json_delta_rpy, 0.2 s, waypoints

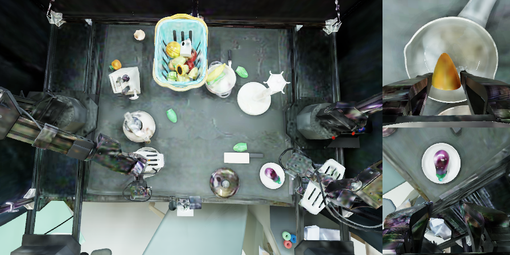R -211 -358 145, -10 -4 -99, 78 -62 -5, 38. L -152 164 36, -1 -1 -100, -9 100 -1, 35. Camera -101 7 717, 10 -1 -99, 3 -100 1

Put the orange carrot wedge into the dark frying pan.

{"right": {"position": {"x": 0.2, "y": -0.2, "z": 0.0}, "rotation": {"roll": -0.1, "pitch": -0.1, "yaw": 0.1}, "grip": 0.63}, "left": {"position": {"x": 2.7, "y": 7.0, "z": -9.3}, "rotation": {"roll": 1.6, "pitch": -0.9, "yaw": 0.0}, "grip": 0.00}}
